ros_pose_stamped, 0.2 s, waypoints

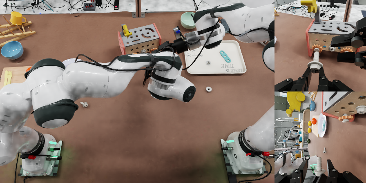R 437 -82 216, -16 93 -33, 15 -31 -94, 45. L 376 -55 191, 73 38 -56, 44 -90 -3, 19. Camera -188 -2 1049, 44 2 -90, -1 -100 -2
right_pose: {position: {x: 0.4372, y: -0.0823, z: 0.2161}, orientation: {x: -0.809, y: -0.110, z: 0.023, w: 0.577}}
right_gripper: {position: 0.0448}
left_pose: {position: {x: 0.3759, y: -0.0549, z: 0.1909}, orientation: {x: -0.863, y: -0.194, z: -0.451, w: 0.120}}
left_gripper: {position: 0.0192}

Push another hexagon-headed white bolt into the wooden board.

right_pose: {position: {x: 0.4323, y: -0.1320, z: 0.2272}, orientation: {x: -0.807, y: -0.113, z: 0.026, w: 0.579}}
right_gripper: {position: 0.0449}
left_pose: {position: {x: 0.3717, y: -0.0495, z: 0.1722}, orientation: {x: -0.873, y: -0.121, z: -0.456, w: 0.121}}
left_gripper: {position: 0.0000}
